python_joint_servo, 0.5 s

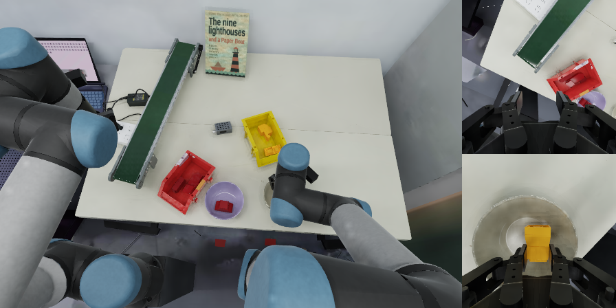R joints -190 -94 152 -142 -96 41, 266 -186 48, -12 -8 -99, -76 -63 14, 29. L joints -190 -116 117 -89 -94 -38, 311 313 340, -5 -5 -100, 46 -89 3, 48. Camera 31 -18 931, 41 1 -91, 5 -100 1
right.servo_j([-3.318, -1.644, 2.657, -2.482, -1.668, 0.707])
right.gripper.move(0.029)
left.servo_j([-3.323, -2.028, 2.041, -1.545, -1.632, -0.662])
left.gripper.move(0.048)

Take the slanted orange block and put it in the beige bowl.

right.servo_j([-3.319, -1.615, 2.665, -2.519, -1.668, 0.707])
right.gripper.move(0.000)
